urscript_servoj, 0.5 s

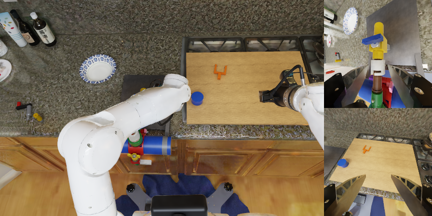R joints 98 -44 -95 -109 135 43 -3, 476 -347 243, 61 8 -79, 13 -99 0, 63. L joints 126 90 -126 -91 165 44 63, 475 146 129, 28 45 -85, -14 -86 -50, 53. Camera -12 0 1031, 49 6 -87, 0 -100 -7
servoj([1.7074, -0.7698, -1.6642, -1.8950, 2.3632, 0.7513, -0.0562]) # right
rq_move(66) # right
servoj([2.1997, 1.5677, -2.1922, -1.5887, 2.8847, 0.7631, 1.1053]) # left
rq_move(98) # left

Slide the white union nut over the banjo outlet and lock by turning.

servoj([2.2163, 1.5608, -2.1882, -1.5918, 2.9058, 0.7529, 1.0956]) # left
